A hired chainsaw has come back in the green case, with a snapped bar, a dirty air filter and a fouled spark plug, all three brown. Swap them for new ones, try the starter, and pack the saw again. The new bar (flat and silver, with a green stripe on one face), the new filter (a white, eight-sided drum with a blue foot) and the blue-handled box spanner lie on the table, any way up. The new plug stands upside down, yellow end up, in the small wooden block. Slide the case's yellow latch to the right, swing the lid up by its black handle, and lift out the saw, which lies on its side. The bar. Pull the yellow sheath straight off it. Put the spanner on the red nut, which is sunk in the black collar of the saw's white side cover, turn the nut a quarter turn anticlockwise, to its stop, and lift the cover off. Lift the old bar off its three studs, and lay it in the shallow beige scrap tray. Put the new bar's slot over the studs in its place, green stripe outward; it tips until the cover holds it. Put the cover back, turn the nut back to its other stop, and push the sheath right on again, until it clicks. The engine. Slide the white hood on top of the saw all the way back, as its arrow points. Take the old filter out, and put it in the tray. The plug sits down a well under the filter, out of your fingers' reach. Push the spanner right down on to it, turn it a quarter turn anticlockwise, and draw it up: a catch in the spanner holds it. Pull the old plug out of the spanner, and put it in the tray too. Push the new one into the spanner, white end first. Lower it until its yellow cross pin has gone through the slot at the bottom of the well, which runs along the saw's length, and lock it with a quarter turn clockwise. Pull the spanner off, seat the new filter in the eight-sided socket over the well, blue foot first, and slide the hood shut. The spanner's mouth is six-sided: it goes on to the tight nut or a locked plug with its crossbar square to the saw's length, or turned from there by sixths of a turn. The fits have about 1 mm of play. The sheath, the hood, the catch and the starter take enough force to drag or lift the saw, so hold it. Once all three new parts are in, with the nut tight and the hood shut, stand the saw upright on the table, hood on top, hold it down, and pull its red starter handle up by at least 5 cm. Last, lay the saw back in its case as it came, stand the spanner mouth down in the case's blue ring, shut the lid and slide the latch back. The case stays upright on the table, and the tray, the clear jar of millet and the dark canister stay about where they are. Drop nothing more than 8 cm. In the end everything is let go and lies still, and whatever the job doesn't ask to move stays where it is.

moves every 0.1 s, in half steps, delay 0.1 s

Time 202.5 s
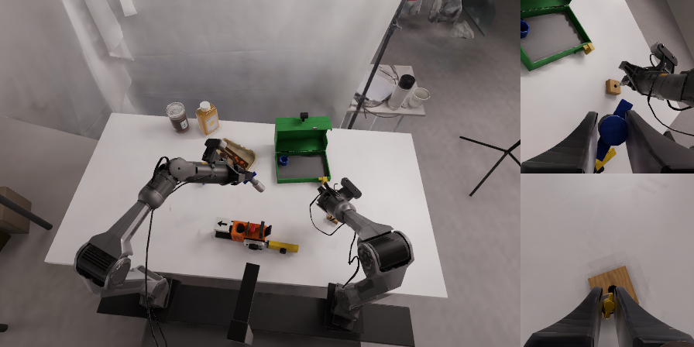C559 R568741363532590528554506416009 L490686365579555528561438450019

R451426491510520545492 L498426466494492456490
R451426491510518545492 L494428466493490454490
R451426491509516548492 L488430469491490454490
R451426491509514548492 L484432469491490454490
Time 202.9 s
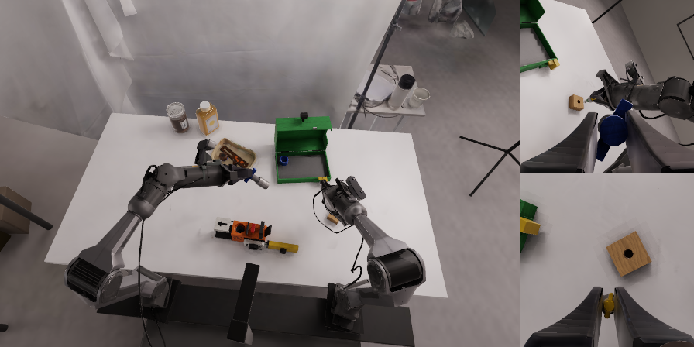C559 R561732361514595529540521411009 L490674360588536531547424454019

R449424491509512550492 L482436471492490456490
R447424491511510549492 L479438475492490456490
R447422491513508549492 L481452481494492466490
R445420491513506549492 L485464485497494474490
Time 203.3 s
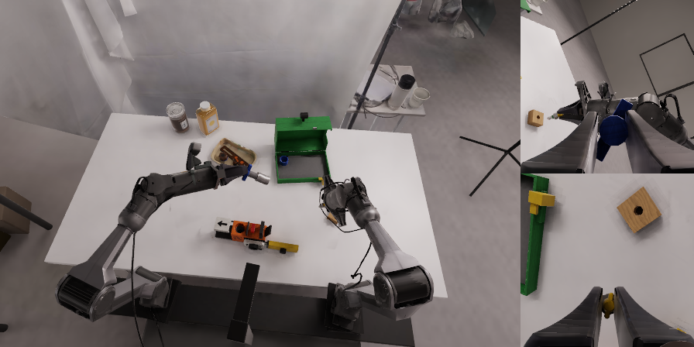C559 R554723358491595530524531408009 L487664356592516535530413460019

R445418491513504551492 L491480490497496484490
R445416491513502551492 L494492494498498492490
R445414489515502551492 L496498496
R445412489515500549492 L496500494
